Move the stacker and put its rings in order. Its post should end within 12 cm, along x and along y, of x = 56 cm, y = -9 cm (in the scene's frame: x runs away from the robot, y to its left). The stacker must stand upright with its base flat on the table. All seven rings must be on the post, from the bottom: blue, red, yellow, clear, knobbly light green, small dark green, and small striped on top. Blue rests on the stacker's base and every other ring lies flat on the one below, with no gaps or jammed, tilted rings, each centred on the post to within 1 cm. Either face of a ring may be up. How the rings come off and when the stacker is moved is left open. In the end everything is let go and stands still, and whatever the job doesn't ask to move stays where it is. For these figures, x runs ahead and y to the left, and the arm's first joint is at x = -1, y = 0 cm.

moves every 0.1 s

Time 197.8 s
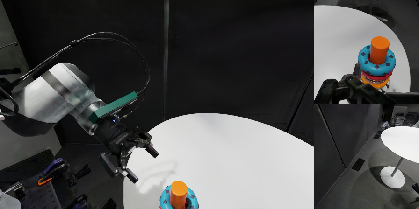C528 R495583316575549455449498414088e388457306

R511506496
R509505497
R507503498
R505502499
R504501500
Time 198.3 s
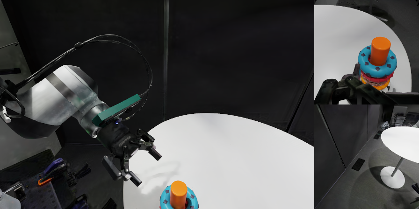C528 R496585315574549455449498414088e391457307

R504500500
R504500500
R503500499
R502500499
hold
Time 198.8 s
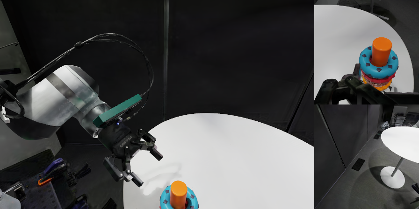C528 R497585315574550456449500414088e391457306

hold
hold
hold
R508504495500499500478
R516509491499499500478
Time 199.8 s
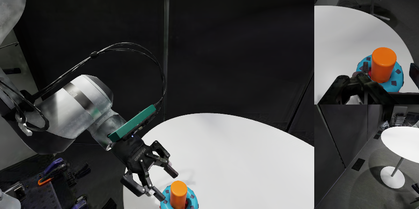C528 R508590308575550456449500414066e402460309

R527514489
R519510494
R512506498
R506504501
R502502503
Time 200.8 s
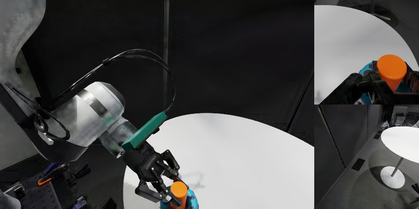C528 R514593306575550457450500414040e408462311

R500500501500500500486
R500500501500500500486
R500500501500500500486
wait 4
R500491504
R500481506
R500476516
R500470523499499500490
R500473535498497499490
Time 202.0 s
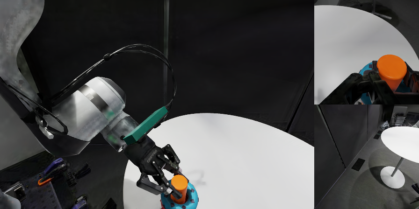C528 R515590310575551458450501413040e407461311

R499477542498496499490
R499483536498497499490
R499486536497498499490
R501486536497498499490
R502487531496499499490
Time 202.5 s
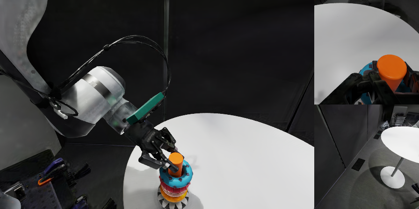C528 R514588327577552463455503411040e405461313

R503489534496499499490
R504491537495499499490
R504493532495499499490
R504493535495499499490
R504494537495498499490
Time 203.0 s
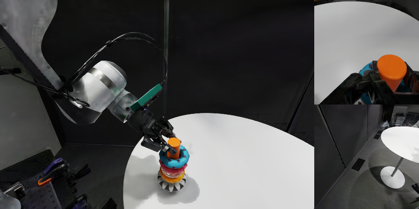C528 R514587342578552466459503409040e406462318

R504493532495499499490
R504493535496499499490
R504493537496499499490
R504493532496499499490
R504493535495499499490
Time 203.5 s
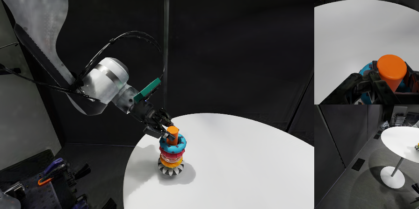C528 R514587357580552470463503407040e408464323

R504493536495499499490
R504493532495500499490
R504495530495499499490
R504496525495499499490
R504496518496500499490
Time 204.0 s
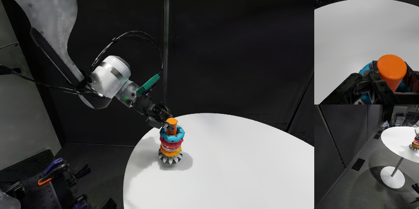C528 R514587371581552473467503406040e411466327

R503498513496501499490
R503499510496502499490
R502500508495502499490
R501499504495502499490
R501499503496502499490
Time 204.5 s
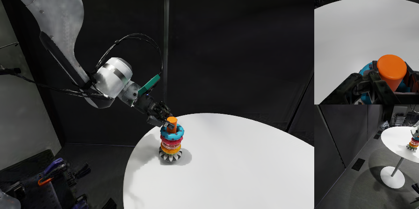C528 R515590376581552474468503405040e413468330

R501499501496503499490
R501499501496503499490
R501500501496503499490
R500500501496502499490
R500498499496502498490
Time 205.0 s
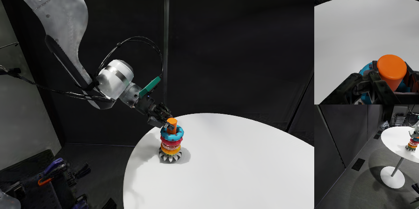C528 R515592377581552473468502405040e415470332

R500495498497503498490
R500493497497503498490
R500493497497503498490
R500493496497503498490
R499493496497503498490
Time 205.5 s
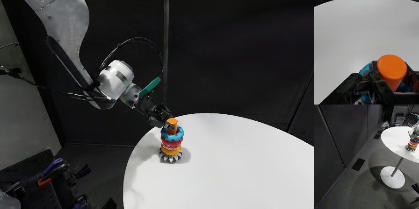C528 R515592377581551472467501406040e415470333

R499494497498502499490
R499495498
R500496499
R500497498
R500497499
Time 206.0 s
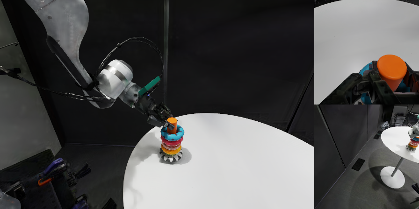C528 R515591377581550470465500406040e415470333

R500498499
R500498499
R500498499
R500498499
R500498499
R499498499
hold
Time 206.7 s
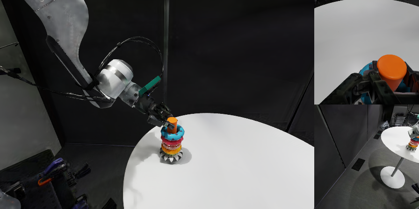C528 R515591377581550470465500406040e415470333

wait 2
R499501498
R499501498
R499501498
R499501499
hold
R499503499
R500506500
R500508501
R501510502
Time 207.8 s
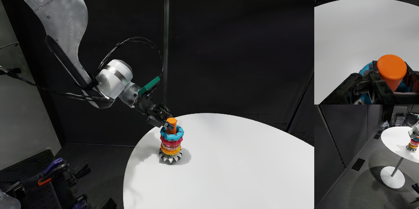C528 R515591376581550470465499406040e415470333

R501509502
R502508503
R502508503
R503507504
R503508504501500499540
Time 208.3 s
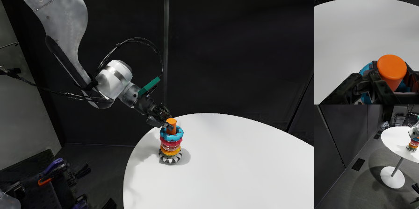C528 R514592376581550470465499406040e415470333

R503508504501500499540
R503507504501500499540
R503507504501500499538
R492506508500500499529
R481505512500499499520
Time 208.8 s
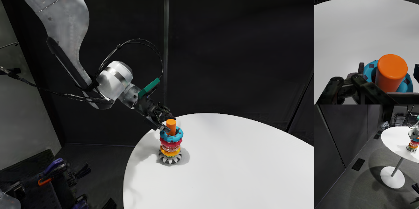C528 R514593377581550470465500406082e415471334

R468504516500499499511
R458504517
R464502510
R467512505
R470522501
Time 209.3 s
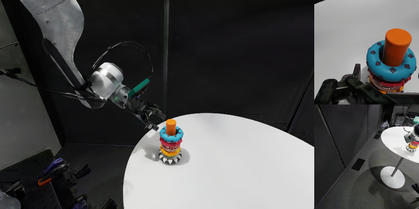C528 R503596384582550472468501405088e413471337

R475524498
R482531497
R490532496
R496532496
R500528498
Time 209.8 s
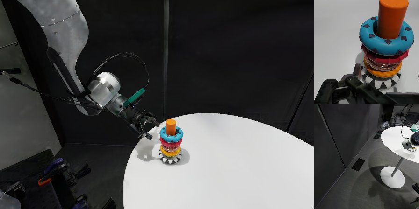C528 R498608383581551471466500406088e416475342

R503522500
R506516500
R509511499
R510507499
R510506498
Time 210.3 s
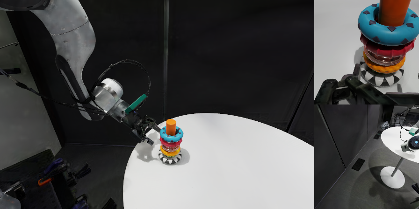C528 R500614382581550470465500406088e419480345

R509506498
R509507498
R508506498
R506505499
R504503499
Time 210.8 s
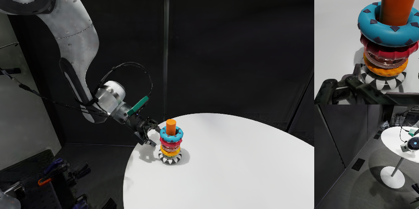C528 R502616381581550470465500406088e421481346

R502502500
hold
hold
hold
hold
hold
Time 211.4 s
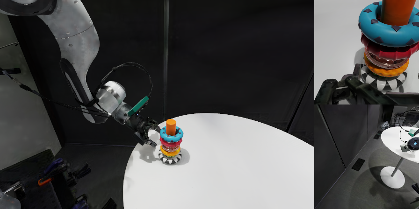C528 R502616382582549470466500406088e421482346

hold
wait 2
R506504497
R512509493
R511509494
R512512494
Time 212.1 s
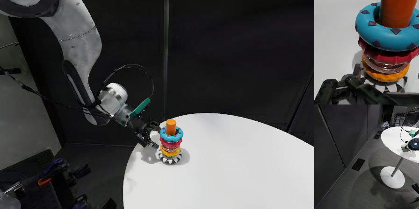C528 R505617379582549470466500406088e423483346

R512511496
R510509498
R509509498
R508508499
R508507499
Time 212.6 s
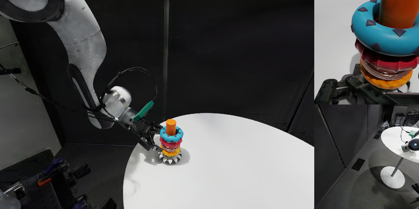C528 R509620378582549470466500406088e425485347

R508507499
R508507499
R508507499
R506506500
R503505501
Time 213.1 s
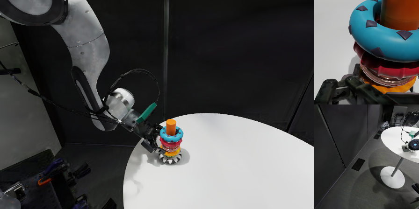C528 R511622377582549470466500406088e427486347

R501503502
R500502502
R500502502
R500502502
hold
R500501501500500501482
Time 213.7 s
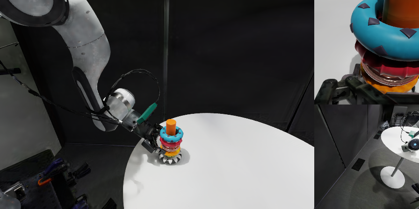C528 R512622377582549470466500406087e427487347

R500500500500500501482
R500500500500500501484
R500500500500500501486
R500500499500500501486
R500500499500500501486
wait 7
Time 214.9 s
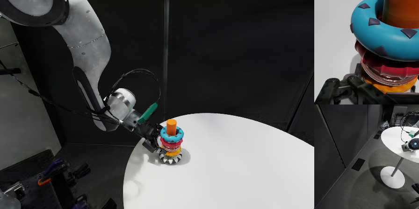C528 R512622377581550470466500406085e427487346

hold
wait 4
R497488498
R496477497
R495457496
R495439495
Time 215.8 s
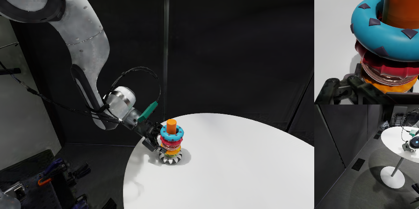C528 R512619377581552471466500406085e425484344

R494425495
R493418494
R491419492
R491422491
R491431491
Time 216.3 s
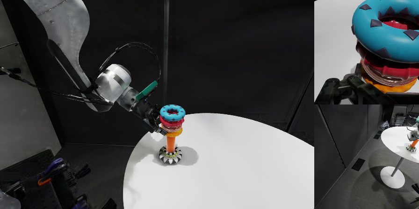C528 R512594377581551471467500406085e414471334

R492438492
R491449485
R490458477
R488473464
R486485454
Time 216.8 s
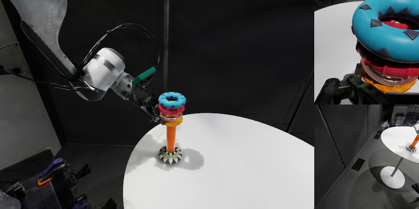C528 R510581371581552471466500406085e405464325

R487492454
R488494453
R489494454500500496490
R491493458501500496490
R491499459501501496490
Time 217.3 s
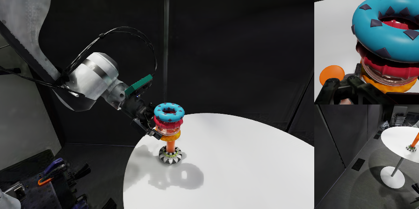C528 R506584354579553470466497406085e401461319

R492503460502501495490
R493505464502501495490
R495515471502500495490
R498522478502500496490
R500524485502500496490
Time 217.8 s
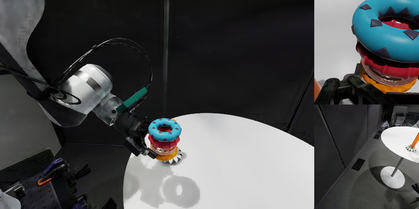C528 R502591341580552470466497406085e402461317

R504532493502501496490
R507537498502501496490
R510536501501501495490
R514538503500501494490
R517539504500501493490
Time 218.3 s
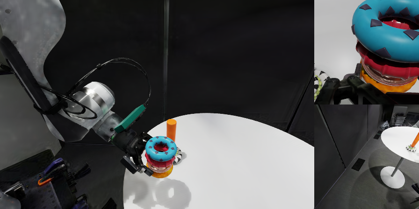C528 R500606338578555470466497406085e412465323

R517536507500500493490
R517538509500500493490
R516536510501500493490
R516533511501499492490
R515522511501499492490
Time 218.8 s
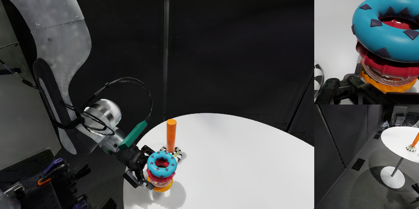C528 R500622337577555469465497406084e423474331

R515517511501499492490
R515512512501499492490
R515509512501499492490
R514506512501499492490
R514504511501499492490
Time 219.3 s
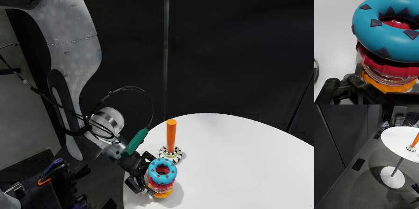C528 R500629337577556469464497407084e428480335

R513503511500498492490
R513503511500498492490
R513503511501498492490
R513503511501499492490
R513500511501499492490
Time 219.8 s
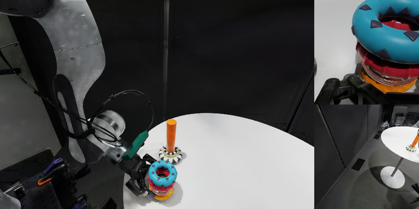C528 R501632337577555469464497407084e430482336

R511499511501499492490
R510499510501498493490
R510499510501498493490
R510498510501498493490
R509498510501499494490
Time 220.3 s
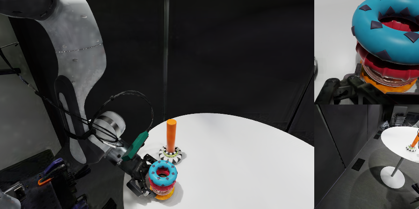C528 R502633338579553469465498406084e431483337

R508498509501499494490
R506498507501499496490
R504498504
R502498501
R501498499
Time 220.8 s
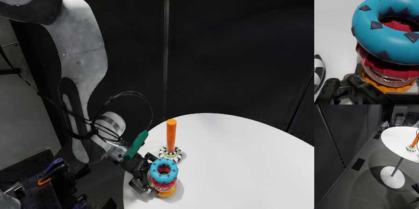C528 R504632340581550470466500406084e431485339

R500498499
R500498499
R500498499
R500498499
R500498499
R500498499
R500498499
R500498499
R500498499
R500498499
R500498499
R500498499
R500498499
R500499499
hold
R499499499499500500514
R499500499
hold
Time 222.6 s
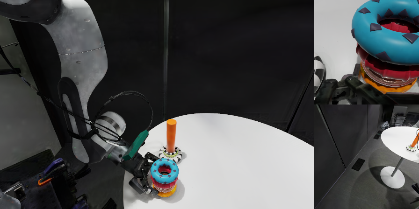C528 R504632340581550470465501406088e431485339

hold
R490495502
R481490506
R471483511
R464476516
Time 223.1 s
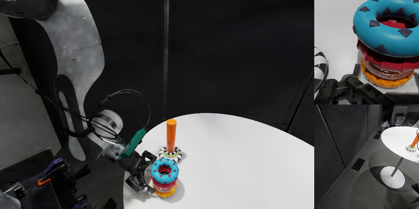C528 R500630342581551471466501406088e429482338

R466472525
R471470532
R483473539498500499491
R494477542498501499491
R502482541498501499493
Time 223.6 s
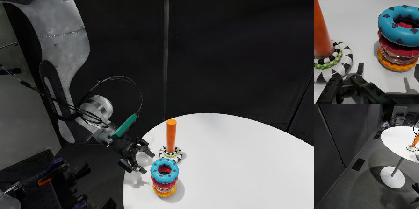C528 R492621355581551472466501406079e421476339

R507487544
R509490546
R509492547
R511495545
R512500540
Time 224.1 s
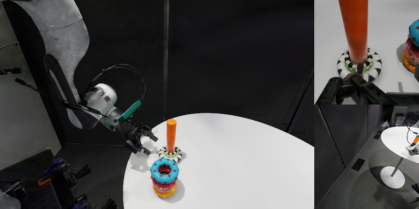C528 R496614371582550472467502406079e418476340

R511505533
R510509527
R507511522498502501500
R507514516498502501500
R507516511
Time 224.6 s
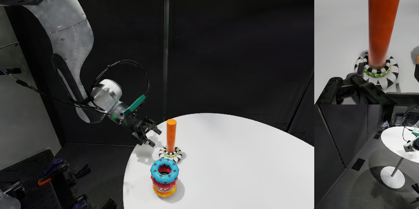C528 R500613379582550472467502406079e419478342

R507517507498502501500
R507517505498502501500
R509517503498502501500
R510517502
R508516502
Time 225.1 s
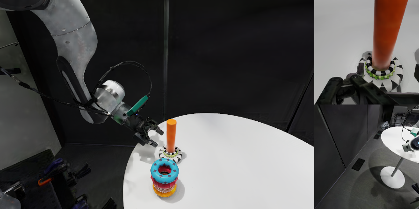C528 R502614379582550472467501406079e421480344

R506515503
R503514503
R502513503
R502513503
R502512503
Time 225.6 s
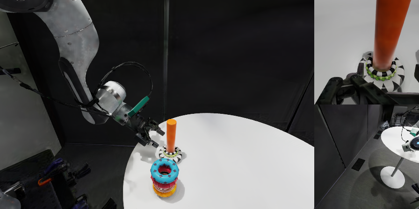C528 R503615380582550471466501406079e422481344

R501512502
R501509501
R500505501
hold
R499497500
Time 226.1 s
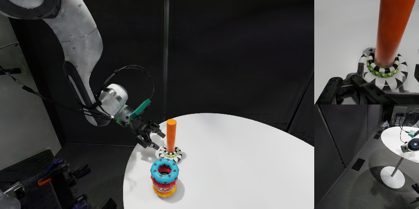C528 R504619380581551470466500406079e423483346

R499496500
R498496500
R498496500
R506500497
R513504494
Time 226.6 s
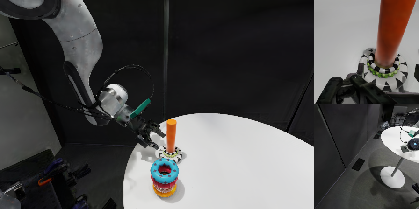C528 R504618380581550470465500406079e423483346

R519508492
R523512493
R522516496
R520518499
R518518500502497502500
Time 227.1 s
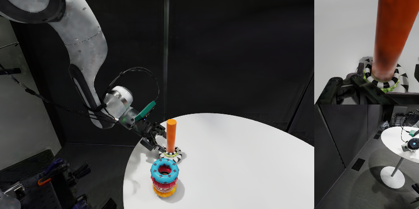C528 R510620376581548467463499407079e425485347

R518518500502497502500
R514515501502497502500
R510513502503498502500
R506511503503497502500
R504510504503497502500
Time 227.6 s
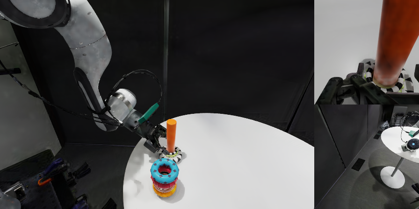C528 R514622376582548467463498407079e427488347

R503509503503497502500
R503509503503497502500
R503507502503498502500
R502505501
R501503501502500500474
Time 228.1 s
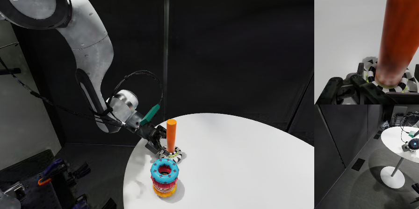C528 R515624376581550470466499406078e429488347

R499501502501500500473
R498501502500500500476
R498500502500500500486
R499500501500501500494
R499500499500501500494
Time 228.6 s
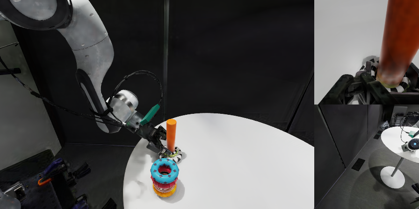C528 R514624377581550471466500406058e428488346

R499500499500501500494
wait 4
R498488497
R497475496
R496453495
R494432494
R492417492
R489409490
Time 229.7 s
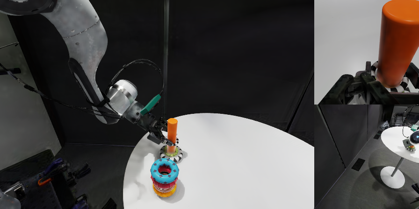C528 R516609378582549469464502407058e424481342

R487431489
R486440488498498502490
R486446488498498503490
R487449490498498503490
R489448493499498503490
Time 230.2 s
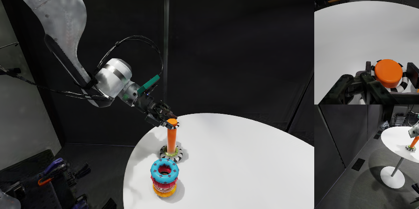C528 R515588377582548469464501407058e413469333

R489457507499498503490
R490468521499499503490
R490483534499499502490
R494493542
R497499546497499501490
